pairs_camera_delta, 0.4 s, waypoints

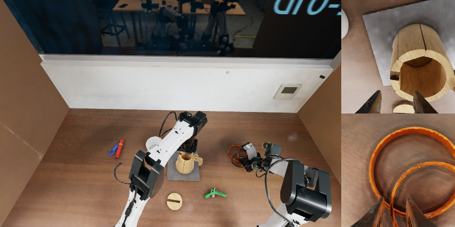R 388 252 933, -33 9 94, 89 -29 34, 20. L 57 182 822, -10 61 79, 96 26 -7, 30. Camera 889, 1 -66 -75

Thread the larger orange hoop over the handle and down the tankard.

R: position x=-1 y=+2 z=+0 rotation rx=-0.1 ry=-0.2 rz=+0.0 grip=-3 | L: position x=+0 y=+0 z=+0 rotation rx=+0.0 ry=+0.0 rz=+0.0 grip=+1
